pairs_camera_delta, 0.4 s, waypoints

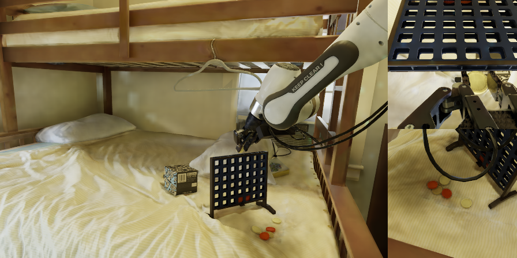R 184 71 903, -25 73 64, -90 6 -42, 30. Camera 572, 4 -98 -19

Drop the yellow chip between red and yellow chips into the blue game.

position x=+1 y=+4 z=-1 rotation rx=+0.1 ry=-0.1 rz=+0.1 grip=-29
